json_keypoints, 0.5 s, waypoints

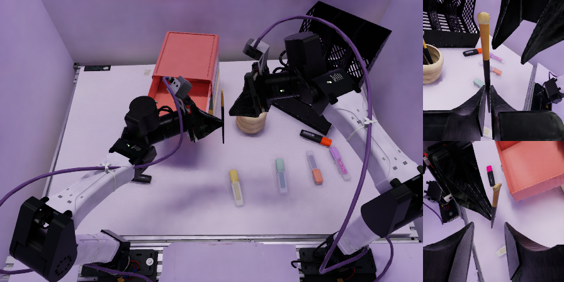R 295 -23 330, 17 91 -37, 86 -33 -40, 39. L 286 18 281, 41 -91 -2, -82 -38 43, 6. Camera -184 20 942, 53 2 -85, -1 -100 -3
{"right": {"points": [274.2, -132.7, 374.5, 269.9, -13.8, 341.3, 320.2, -33.0, 317.8]}, "left": {"points": [236.8, 127.0, 284.3, 275.7, 12.8, 286.9, 296.6, 22.5, 275.8]}}

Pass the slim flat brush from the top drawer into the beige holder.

{"right": {"points": [293.4, -104.4, 370.7, 290.2, 14.4, 336.7, 339.7, -6.3, 311.4]}, "left": {"points": [234.4, 126.9, 286.1, 273.5, 13.0, 290.0, 290.3, 20.3, 281.9]}}
